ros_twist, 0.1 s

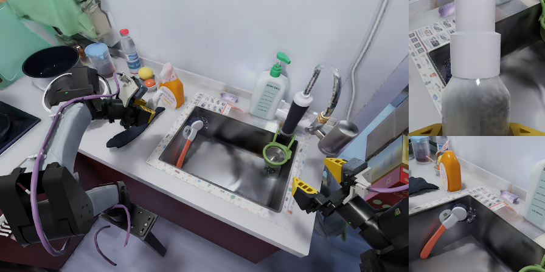R 234 -148 254, 59 80 -11, 81 -59 0, 93. L 266 334 216, 72 -48 -50, -54 -84 2, 31. Camera -82 -16 717, 53 25 -81, 42 -91 0

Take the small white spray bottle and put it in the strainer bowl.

right_twist: {linear: {x: -0.007, y: -0.060, z: 0.008}, angular: {x: -0.03, y: 0.05, z: -0.16}}
right_gripper: {position: 0.093}
left_twist: {linear: {x: 0.003, y: 0.144, z: 0.002}, angular: {x: 0.08, y: 0.27, z: 0.38}}
left_gripper: {position: 0.000}
